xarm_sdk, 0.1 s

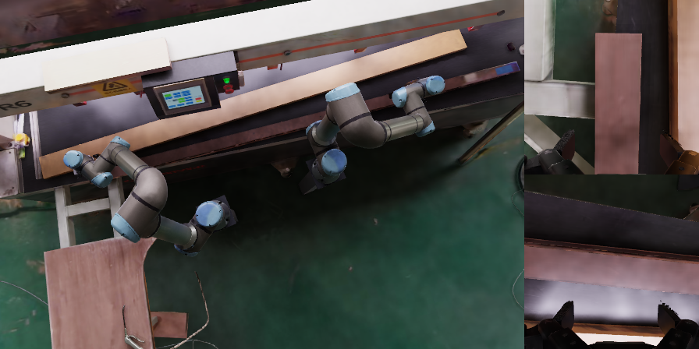R 211 -775 115, 31 -3 -95, 4 100 -2, 88. L 407 723 44, 0 -1 -100, 99 -13 0, 88. Camera -140 110 1701, 14 -6 -99, -38 -92 0
right.set_servo_cartesian([210.6, -775.5, 114.9, -179.0, 18.2, 178.2])
right.set_gripper_position(850)
left.set_servo_cartesian([407.1, 722.6, 44.2, 180.0, 0.3, 82.4])
left.set_gripper_position(850)

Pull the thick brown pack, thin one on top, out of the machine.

right.set_servo_cartesian([146.8, -803.3, 57.0, -179.9, 18.0, 178.3])
left.set_servo_cartesian([407.1, 722.7, 44.4, 180.0, 0.3, 82.4])
left.set_gripper_position(847)
